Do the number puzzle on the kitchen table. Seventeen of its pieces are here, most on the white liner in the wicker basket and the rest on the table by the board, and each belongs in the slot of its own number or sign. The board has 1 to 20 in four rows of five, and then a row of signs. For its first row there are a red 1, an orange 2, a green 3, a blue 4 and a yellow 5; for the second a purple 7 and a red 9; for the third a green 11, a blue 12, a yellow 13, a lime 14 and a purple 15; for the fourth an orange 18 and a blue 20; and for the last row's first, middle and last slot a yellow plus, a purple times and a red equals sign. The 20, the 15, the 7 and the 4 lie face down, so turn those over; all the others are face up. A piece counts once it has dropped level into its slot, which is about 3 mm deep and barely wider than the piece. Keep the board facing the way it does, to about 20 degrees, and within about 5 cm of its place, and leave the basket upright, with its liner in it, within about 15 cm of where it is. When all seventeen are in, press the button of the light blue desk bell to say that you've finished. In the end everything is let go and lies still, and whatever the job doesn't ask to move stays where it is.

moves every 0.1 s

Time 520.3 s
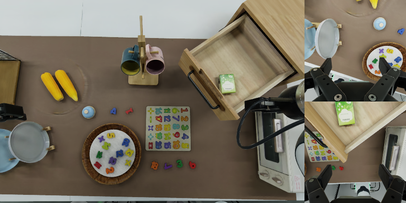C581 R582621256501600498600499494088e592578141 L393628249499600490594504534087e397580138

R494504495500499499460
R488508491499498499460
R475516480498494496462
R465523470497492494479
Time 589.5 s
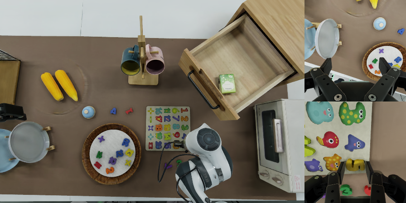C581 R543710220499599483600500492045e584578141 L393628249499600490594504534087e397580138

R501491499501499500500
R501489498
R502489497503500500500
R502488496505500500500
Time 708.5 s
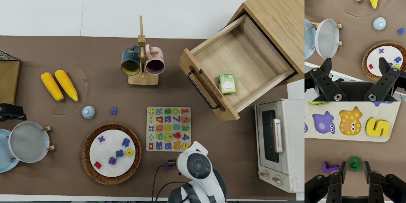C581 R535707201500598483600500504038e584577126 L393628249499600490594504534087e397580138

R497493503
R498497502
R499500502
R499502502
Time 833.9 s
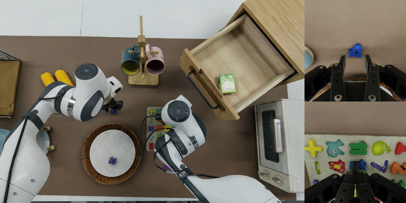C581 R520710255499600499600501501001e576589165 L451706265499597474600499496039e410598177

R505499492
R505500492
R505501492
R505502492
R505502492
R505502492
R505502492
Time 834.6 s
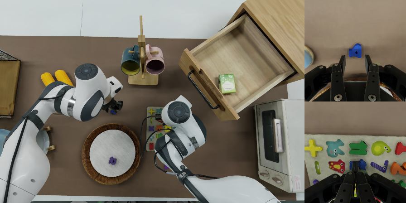C581 R520710255498600500600502501001e576589164 L451706265499597474600499496039e410598177

R505502492
R505501492
R505501492
R505502494
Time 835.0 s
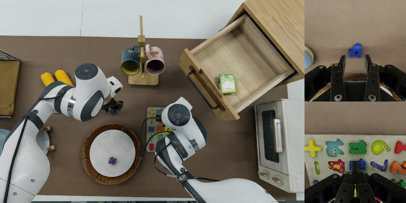C581 R521710254499600501600501500001e576588163 L451706265499597474600499496039e410598177

R504502496
R503501498
R502501499
hold
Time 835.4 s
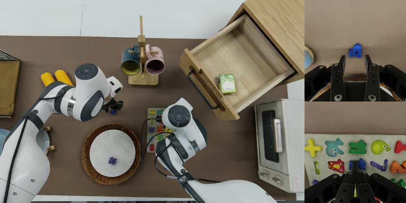C581 R522710253499600501600501499001e576588162 L451706265499597474600499496039e410598177

hold
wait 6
R501493499499502500540 L500505499
R500485499499504501540 L500509499
R498480495499523506539 L499511499
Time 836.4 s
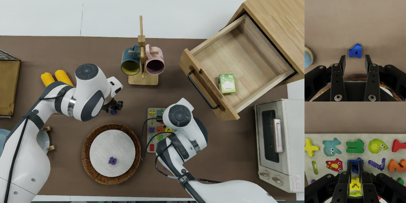C581 R523710252500600500600500496022e577588161 L451707265499597474600499496039e410598178

R492475492499540511526 L499512499
R489472490498553515513 L499512500
R487471490498558517500 L499511500
R487473490496561518500 L499510499
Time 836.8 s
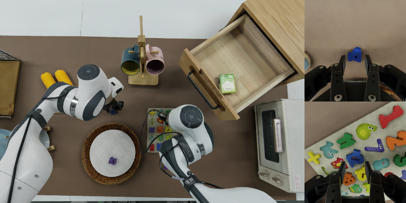C581 R522706249488599498584509447041e578585157 L451710265500596473600499496039e410599179

R487476491494562518500 L498509499
R488478491492561518500 L498508498
R488479492490561519500 L498507498
R488479493487560519500 L498505498
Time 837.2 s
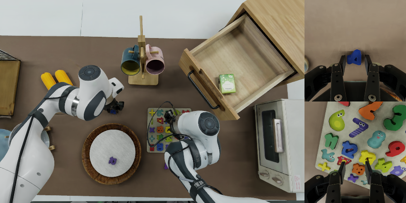C581 R519704245472596500534510406041e580582152 L451712265500596473600499496039e410600180

R489479494485560519500 L497503498
R489478495482559519500 L497502499
R490478495479558520500 L497502499
R490478496477557520500 L497502498
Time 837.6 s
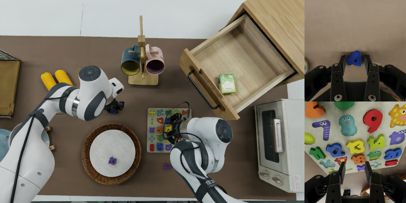C581 R517702241455589502474489404041e582581148 L451713265500596474600499496039e410600180

R491478497475556520500 L497500498
R492477498472554521500 L498499498
R493476498470552522500 L498498499
R494475498467550523500 L498498499
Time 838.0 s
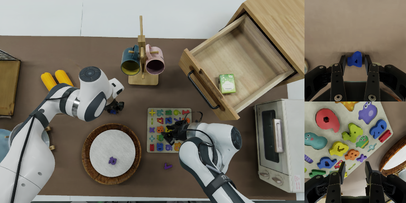C581 R516700239440580505434455440041e583580145 L451713265500597474600499496039e410600180

R494473496464547525500 L498498498
R493471496462544527500 L499498499
R494469497460542528500 L500498499
R494467497458538530500
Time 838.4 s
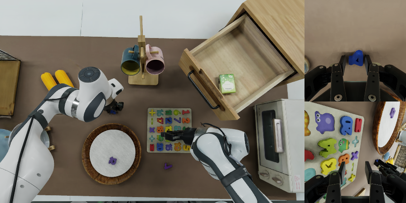C581 R515697235424565507435424497041e585579144 L450713264499597474600500496039e410599179

R495465497457535532500
R497458496465525540500
R500452495474517547500
R504449497487510548500
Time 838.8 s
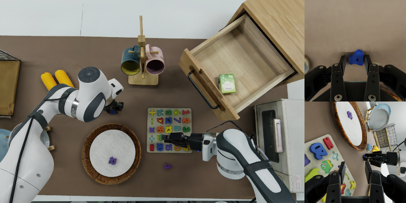C581 R513688230405532507474412541041e588579145 L450712264499597474600500496039e410599179

R508451500497506546500
R507459504503505536500
R505467507505504528500
R502475509505503518500
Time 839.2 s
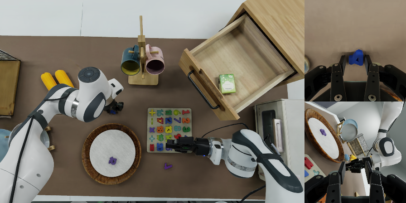C581 R516677226401496510508411544041e591581152 L450712264499597474600500496039e410599179

R501479511505503512500
R500484512505503507500
R501487513504503504500
R501489514504503502500
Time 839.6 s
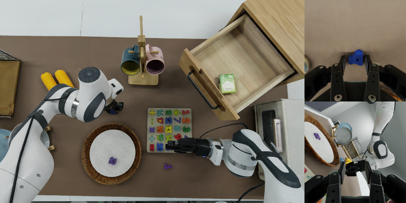C581 R516675225401489509514411543041e591582154 L450712264499597474600500496039e410599179

R501491514504504502500
R501491514504504502500
R501491514504503502500
R500492511503502501500
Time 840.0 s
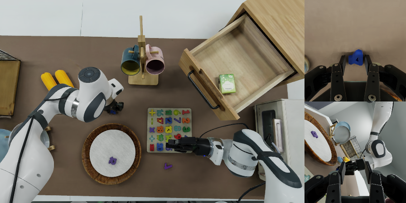C581 R516674227401488512516410541041e591582154 L451712264499597474600500496039e410599179

R499494509
R498496506
R497498502
R498500501
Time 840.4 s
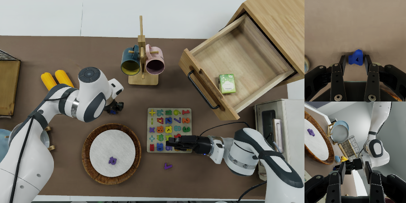C581 R516672229402487512517410540041e591582154 L451712264499597474600500496039e410599179

hold
R500502500
R500502500
R500502500
R500502500
R500502500
R500502500
R500502500
hold
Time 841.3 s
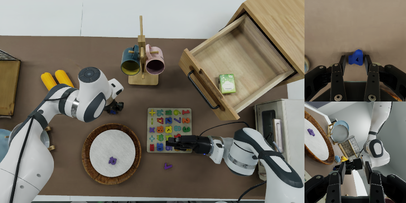C581 R516672229402487512517410540041e591582154 L451712264499597474600500496039e410599179

hold
hold
hold
L500500500500500500460
L500500500500500500460
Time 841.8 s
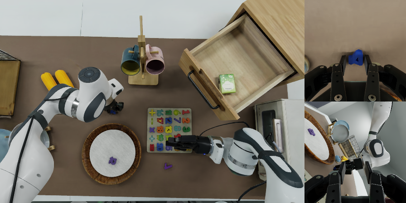C581 R516673229402487512516410540041e591582154 L451712264499597474600500496032e410599179

L500500500500500500461
L500500500500500500474
L500500500500500500474
L500500500500500500474
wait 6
L501492501
L501484501
L506465497500499495490
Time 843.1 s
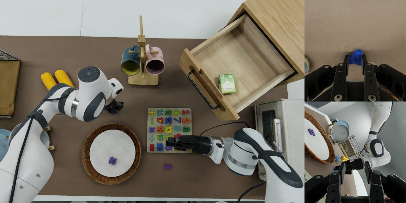C581 R516673229402487512516410540041e591582154 L451711265500597475600499496026e410599178

L511449491500499489490
L528437476501498478490
L541432464503497470490
L550438451506504462490
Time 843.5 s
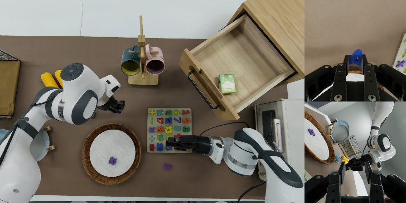C581 R516673229402487512516410540041e591582154 L462695262523594476597476499026e407593171

L553448445511510457490
L549460446519519457490
L544468449525524458490
L539472452532526461490
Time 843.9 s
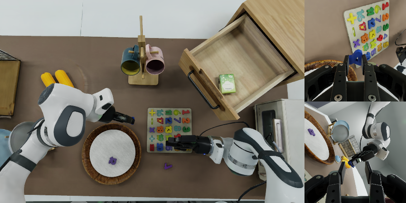C581 R516673229402487512516410540041e591582154 L480680249561577481573436475026e404585156

L538473455536526463490
L538473458539524467490
L538473459541522469490
L537477463537518475490
